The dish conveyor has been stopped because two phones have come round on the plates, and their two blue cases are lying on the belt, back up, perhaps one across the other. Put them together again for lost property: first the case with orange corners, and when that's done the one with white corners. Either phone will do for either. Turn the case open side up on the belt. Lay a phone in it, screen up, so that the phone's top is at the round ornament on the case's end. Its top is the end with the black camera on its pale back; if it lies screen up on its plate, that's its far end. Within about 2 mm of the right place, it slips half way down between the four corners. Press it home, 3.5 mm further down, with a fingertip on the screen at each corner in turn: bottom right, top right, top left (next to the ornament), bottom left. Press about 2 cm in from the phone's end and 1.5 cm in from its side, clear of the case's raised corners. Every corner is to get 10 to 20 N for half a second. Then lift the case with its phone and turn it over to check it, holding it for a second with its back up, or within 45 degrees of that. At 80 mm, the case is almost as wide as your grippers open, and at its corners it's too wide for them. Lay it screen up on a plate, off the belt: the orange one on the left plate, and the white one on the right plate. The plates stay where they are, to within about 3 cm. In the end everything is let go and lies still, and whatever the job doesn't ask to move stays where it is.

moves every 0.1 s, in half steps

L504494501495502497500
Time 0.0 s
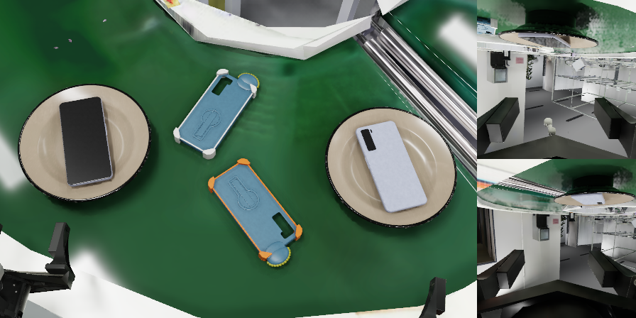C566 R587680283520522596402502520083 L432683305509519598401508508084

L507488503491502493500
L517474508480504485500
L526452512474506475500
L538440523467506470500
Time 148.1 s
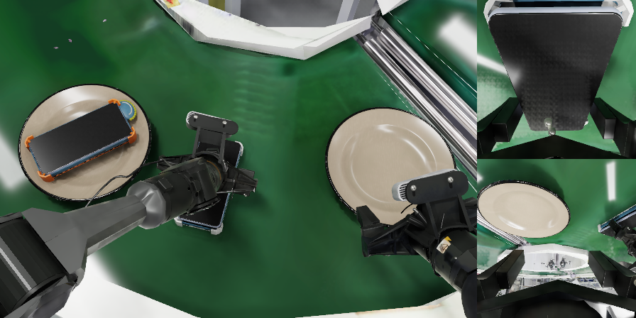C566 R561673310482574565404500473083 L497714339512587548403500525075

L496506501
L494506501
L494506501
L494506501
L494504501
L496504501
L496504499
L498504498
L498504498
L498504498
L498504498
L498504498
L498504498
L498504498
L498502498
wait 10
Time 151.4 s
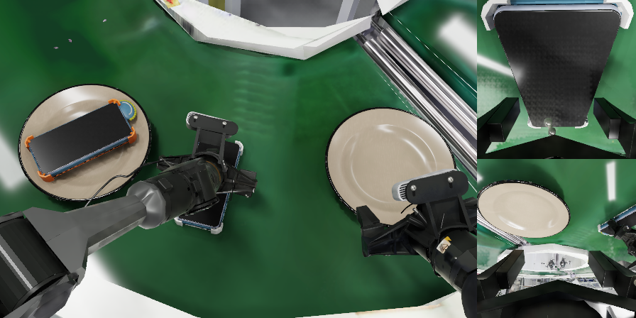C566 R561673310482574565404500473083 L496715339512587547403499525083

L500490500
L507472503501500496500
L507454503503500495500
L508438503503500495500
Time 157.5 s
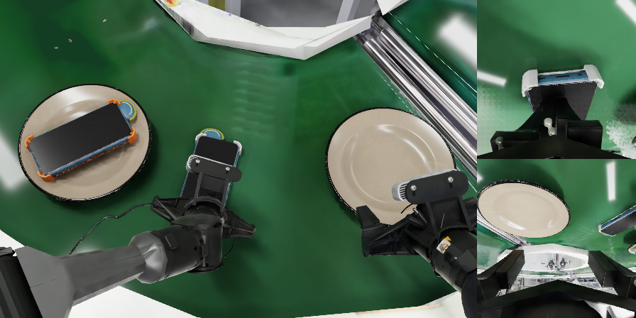C566 R561673310482574565404500473083 L493713321500587549404486524000

L499504496487498510500
L504492501491498507500
L503478510495498505500
L504464516
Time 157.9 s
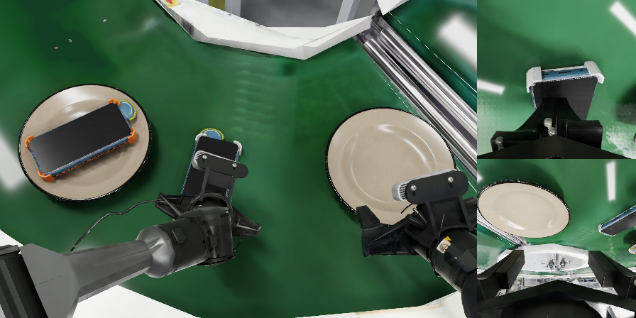C566 R561673310482574565404500473083 L494711321497589546404484525000

L510472541
L514480567
L514492567
L514500571
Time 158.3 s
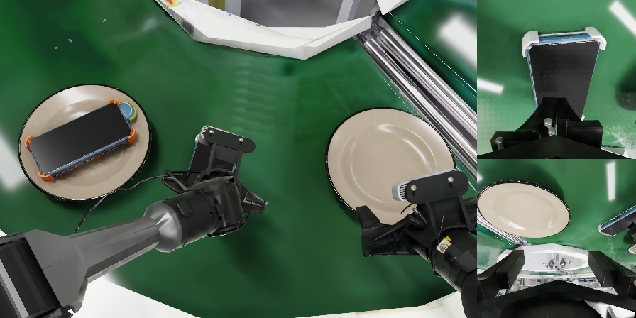C566 R561673310482574565404500473083 L497707330496589545404483524000

L519500576
L521496578
L522494582
L522492584
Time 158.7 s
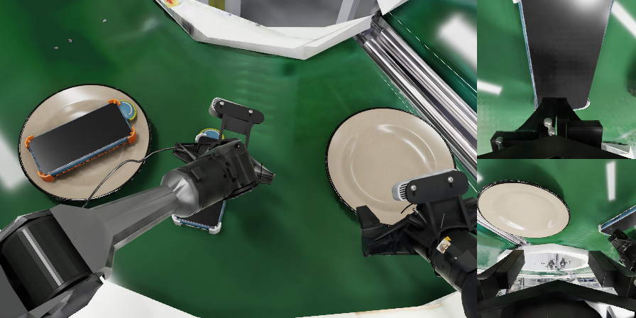C566 R561673310482574565404500473083 L500708342495590544404483524000

L519492574502500498500
L514496553
L509502535
L509512523501502494500
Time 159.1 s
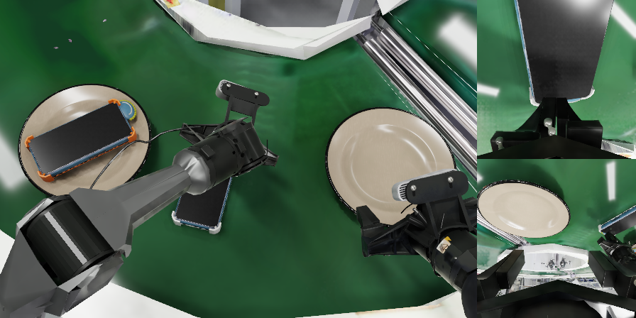C566 R561673310482574565404500473083 L501709349493590544405481524000

L509520517501502494500
L506526511503502493500
L503532504503502493500
L495536497503500493500
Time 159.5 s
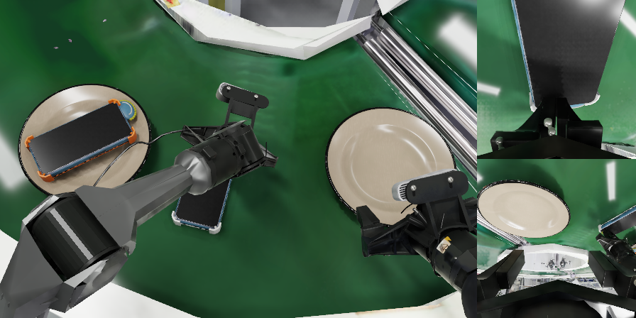C566 R561673310482574565404500473083 L502713350494589545405482524000

L489542492
L486546488
L482550486
L479556483492500503500
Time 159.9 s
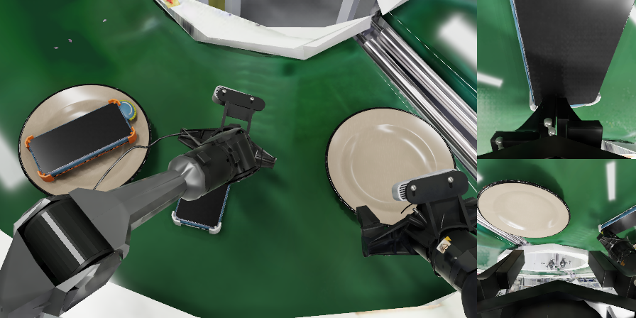C566 R561673310482574565404500473083 L502713350498587548404485524000

L477560481491498505500
L477564479491498505500
L475568477489498506500
L472572476487498508500
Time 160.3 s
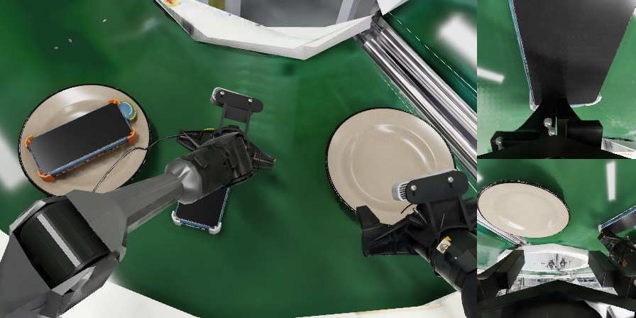C566 R561673310482574565404500473083 L502713350500586550404486524000

L470574476487498510500
L470574476485498510500
L470574476485498510500
L472574474483498510500
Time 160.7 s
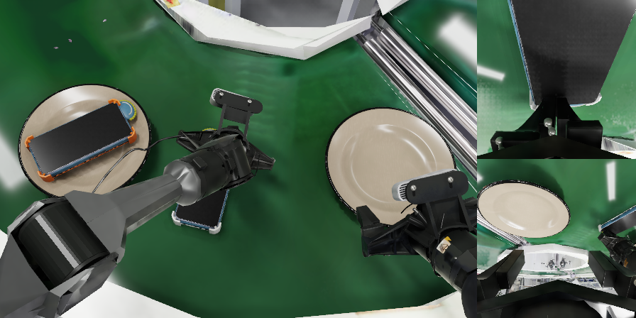C566 R561673310482574565404500473083 L502713350501586551404487524000

L472574474483498510500
L472574476483498510500
L470574476483498510500
L472574474483498510500
L472574474483498510500
L472574474483498510500
L472574474483498510500
L472574474483498510500
L472574474483496510500
L477558481483496510500
L482542486483496510500
L491520495483498510500
L501500504485498508500
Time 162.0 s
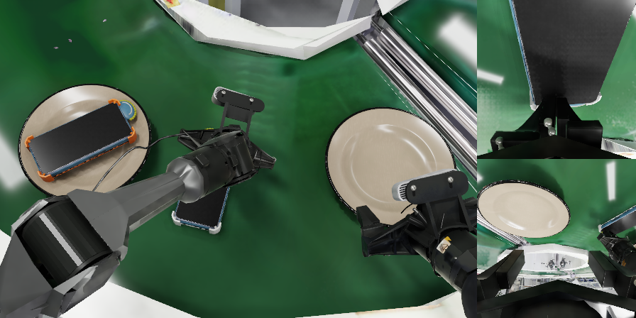C566 R561673310482574565404500473083 L502713350498587549404485524000

L503484506489498506500
L505470507492498503500
L501460508495500495500
L501454510498502486500
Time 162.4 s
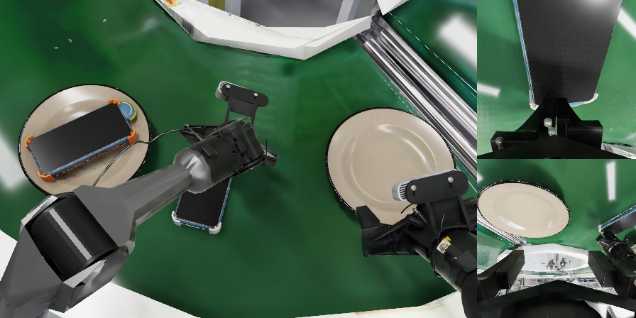C566 R561673310482574565404500473083 L501711350494590543405482524000

L494462515496502470500
L491470520496500456500
L489480522495500448500
L491484523496502446500
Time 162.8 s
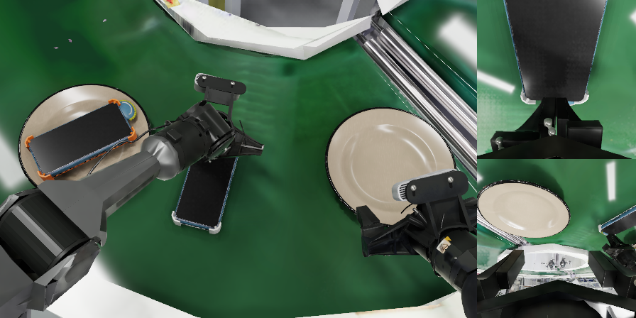C566 R561673310482574565404500473083 L498710351507592538403498523000

L501488520500502458500
L509490521505500467500
L515500520509500478500
L519506518510498482500
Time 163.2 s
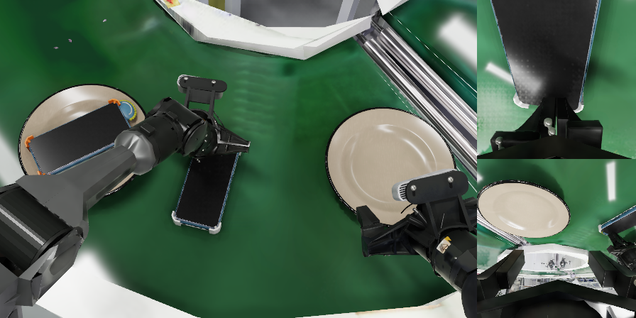C566 R561673310482574565404500473083 L496713351520592534404512524000

L514514514510498484500
L507522509508496487500
L500532500505496489500
L495540493503496492500
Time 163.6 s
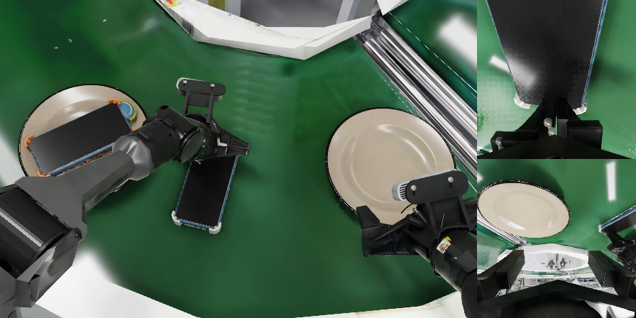C566 R561673310482574565404500473083 L497713352524589538404515525000

L492542489499496492500
L490548485497496494500
L487554482493496497500
L485558480492496499500
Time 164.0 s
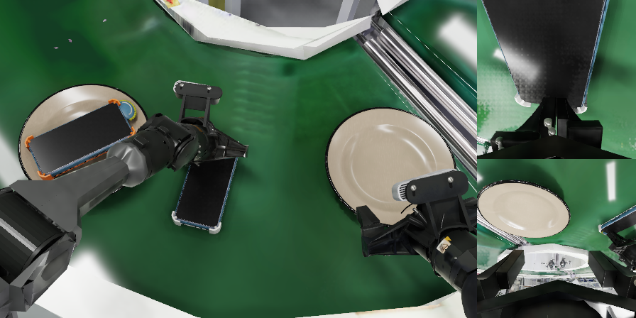C566 R561673310482574565404500473083 L497713352527587542405517527000

L482564476490494501500
L482568474488494502500
L482568474486494502500
L480572473484494504500
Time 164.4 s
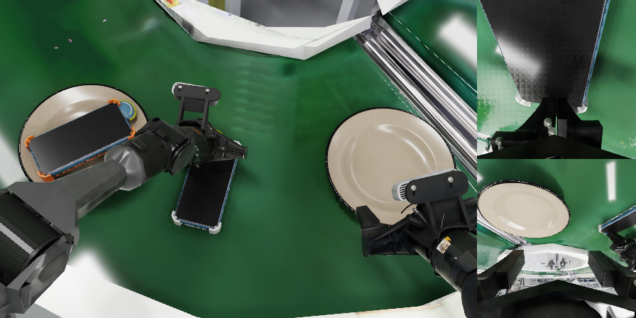C566 R561673310482574565404500473083 L497713352529585544405518527000

L477576469484496504500
L477574469484496504500
L478574471483494507500
L477576469481494507500
